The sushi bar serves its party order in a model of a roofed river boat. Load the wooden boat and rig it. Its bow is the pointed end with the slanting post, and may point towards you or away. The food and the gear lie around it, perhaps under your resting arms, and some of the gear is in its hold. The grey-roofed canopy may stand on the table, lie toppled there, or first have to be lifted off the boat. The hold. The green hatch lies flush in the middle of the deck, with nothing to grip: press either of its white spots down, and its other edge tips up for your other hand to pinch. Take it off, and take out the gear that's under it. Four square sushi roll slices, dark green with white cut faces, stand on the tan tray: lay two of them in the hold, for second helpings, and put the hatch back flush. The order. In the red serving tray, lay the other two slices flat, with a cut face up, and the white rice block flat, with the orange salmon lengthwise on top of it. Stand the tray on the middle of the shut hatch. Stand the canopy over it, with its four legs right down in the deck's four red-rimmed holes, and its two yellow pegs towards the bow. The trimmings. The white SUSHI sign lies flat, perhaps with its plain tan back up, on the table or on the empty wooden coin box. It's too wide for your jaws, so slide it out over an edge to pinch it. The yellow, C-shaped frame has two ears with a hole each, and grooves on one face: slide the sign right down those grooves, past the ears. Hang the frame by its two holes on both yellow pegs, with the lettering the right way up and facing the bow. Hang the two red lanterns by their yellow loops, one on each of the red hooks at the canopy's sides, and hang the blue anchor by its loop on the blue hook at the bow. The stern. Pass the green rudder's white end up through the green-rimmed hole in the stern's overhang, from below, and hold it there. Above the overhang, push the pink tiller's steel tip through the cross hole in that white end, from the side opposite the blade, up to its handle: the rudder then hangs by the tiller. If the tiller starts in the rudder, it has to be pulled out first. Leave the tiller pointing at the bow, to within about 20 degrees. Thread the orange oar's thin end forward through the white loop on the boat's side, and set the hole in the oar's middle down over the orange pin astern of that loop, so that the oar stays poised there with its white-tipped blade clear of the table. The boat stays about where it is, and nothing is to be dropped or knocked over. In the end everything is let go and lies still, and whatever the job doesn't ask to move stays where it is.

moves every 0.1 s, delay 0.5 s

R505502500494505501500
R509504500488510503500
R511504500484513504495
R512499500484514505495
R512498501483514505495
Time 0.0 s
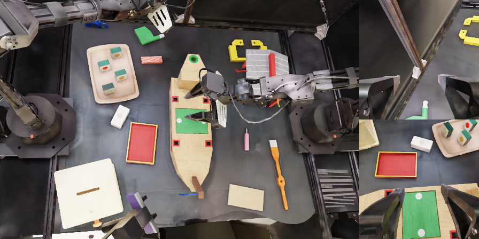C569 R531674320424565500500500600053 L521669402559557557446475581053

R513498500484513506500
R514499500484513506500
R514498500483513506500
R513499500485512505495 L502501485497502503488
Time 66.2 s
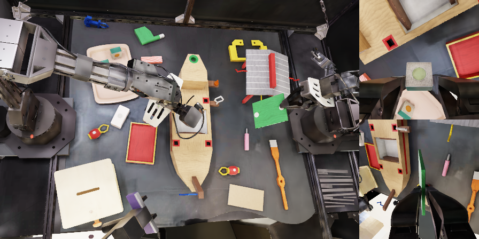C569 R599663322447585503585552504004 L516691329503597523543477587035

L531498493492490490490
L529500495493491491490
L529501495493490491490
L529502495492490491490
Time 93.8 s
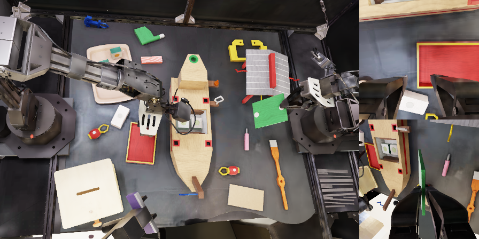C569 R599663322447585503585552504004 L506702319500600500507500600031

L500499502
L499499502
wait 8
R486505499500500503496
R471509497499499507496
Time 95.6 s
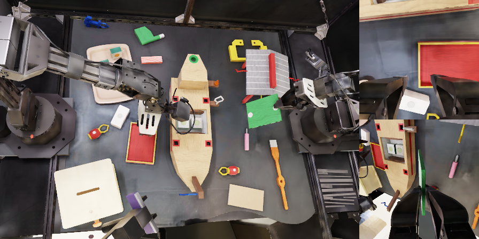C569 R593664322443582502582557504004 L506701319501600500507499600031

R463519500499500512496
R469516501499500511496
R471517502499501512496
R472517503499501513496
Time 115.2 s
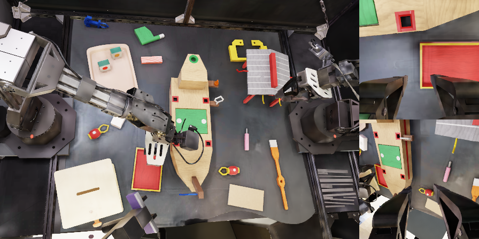C569 R598662328447585503585553504032 L512702299501600500507500600031

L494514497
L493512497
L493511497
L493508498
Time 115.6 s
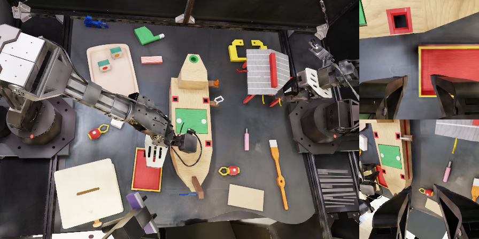C569 R598662328447585503585553504032 L512708298501600500507500600031

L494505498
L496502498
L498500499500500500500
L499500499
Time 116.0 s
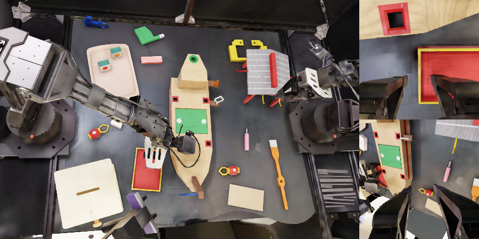C569 R598662328447585503585553504032 L512712298501600500508500600031

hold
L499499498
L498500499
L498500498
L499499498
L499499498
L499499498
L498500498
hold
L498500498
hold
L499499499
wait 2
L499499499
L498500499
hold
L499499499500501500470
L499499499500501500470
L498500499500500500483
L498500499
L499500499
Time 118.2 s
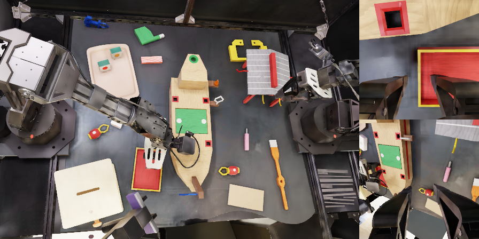C569 R598662328447585503585553504032 L512713298501600500508500600031

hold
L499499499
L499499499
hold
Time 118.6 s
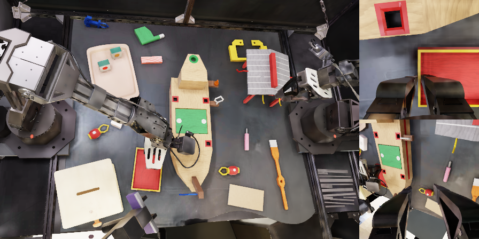C569 R598662328447585503585553504032 L512713298501600500507500600003

L499500499
hold
L499500499
hold
L499480501
L498460501
L500443510
L502438519500499499498
L514455526500497499498
L526472530500496499498
L532484529500497499498
L524493521
L523497521
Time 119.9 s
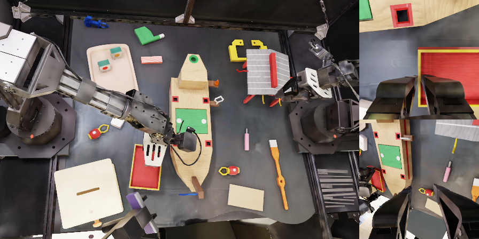C569 R598662328447585503585553504032 L510703298500600500508500600003

L528499525500498500498
L532500530
L524500525
L523500526500498500498
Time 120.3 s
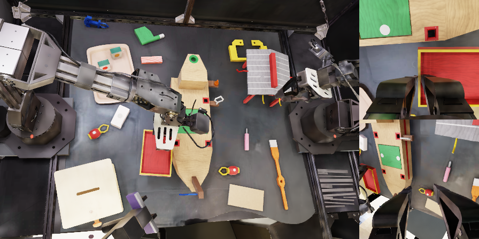C569 R598662328447585503585553504032 L517690308501600500504500600003

L525500528500498500498
L527501532
L520500528
L519498523500498500498
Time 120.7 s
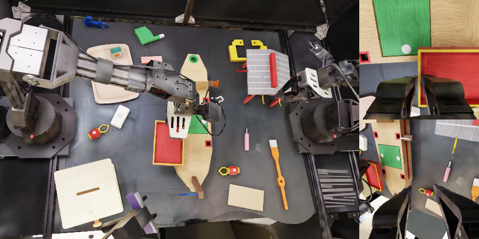C569 R598662328447585503585553504032 L525690316501600500503500600003

L518495519
L517496516
L515496515
L513496514
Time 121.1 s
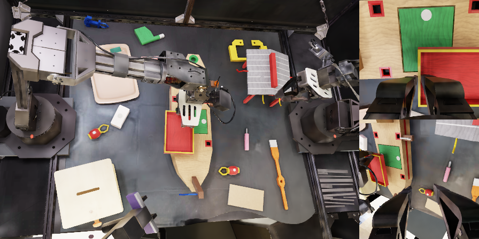C569 R598662328447585503585553504032 L533691325500600500501500600003

L511496512500499499498
L509496510
L508496510
L508496510
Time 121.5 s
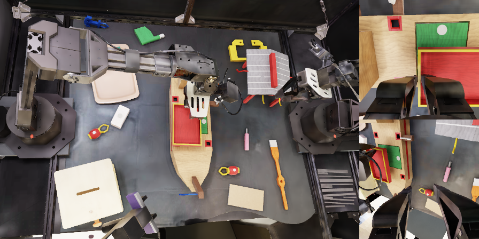C569 R598662328447585503585553504032 L538690330500600500500500600003

L508496510
L506497509
L504498506
L503498505
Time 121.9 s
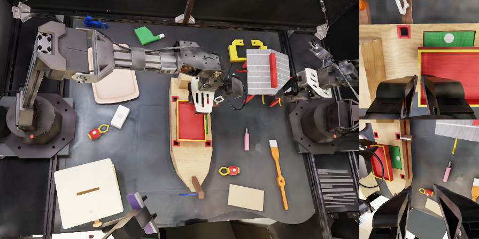C569 R598662328447585503585553504032 L541689333500600500499500600003

L503498504
L502497505
L502498505
L501498504
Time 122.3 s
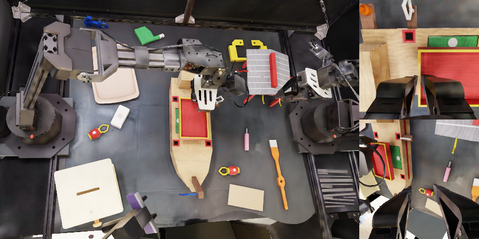C569 R598662328447585503585553504032 L542689335500600500499500600003

L502498504
L502498505
L502498504
L502498505
L502498505
L502498504
L501498503
L501498502
L501499502
L501498502
L500499502
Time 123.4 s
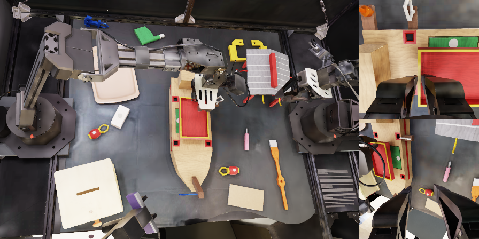C569 R598662328447585503585553504032 L543689335500600500499500600003

hold
L500499502
L501498501
hold
L500499502
hold
L500499502
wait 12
L499507498500499501498
L499514498
L498517497501498502498
L497518496501498503498
L496517497
L497515496
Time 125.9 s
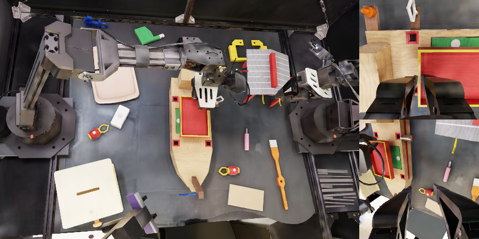C569 R598662328447585503585553504032 L543689336501600500499500600003

L497515496
L497515496
L497513496
L497511496
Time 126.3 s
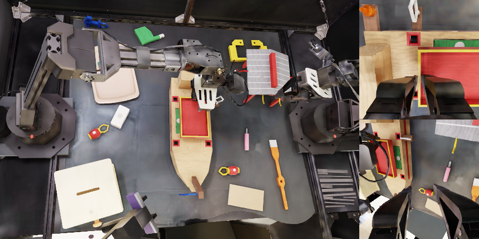C569 R598662328447585503585553504032 L543692336501600501497499600003

L498507496
L498505497500500501498
L500502499
L499503498500500501514
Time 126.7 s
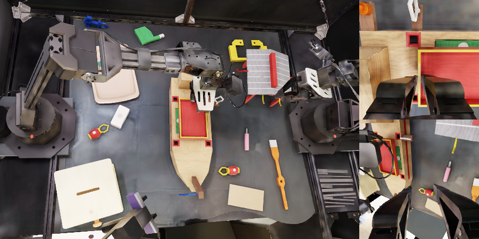C569 R598662328447585503585553504032 L543695336500600501497499600003

L499503498500500501510
L499502497500500501507
L499503497
L499502497
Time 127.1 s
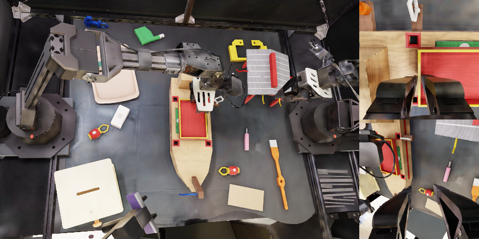C569 R598662328447585503585553504032 L543696337501600501497499600003

L499503498
L500503498
L499502498
L500502498
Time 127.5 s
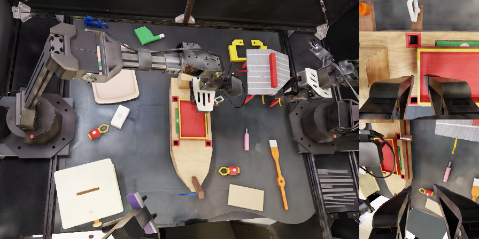C569 R598662328447585503585553504032 L543696336500600501497499600012

L500502498
L499503498
L499503498
L500502497
L500502498
L499502498
L500502498
L499503498
L499503498
L499503498
L499497498
L499489498
L500484498
L502479498
L488481500502503501512
L473483502505507502512
L465486502507509503508
L460492503508510505512
L458497503508512506511
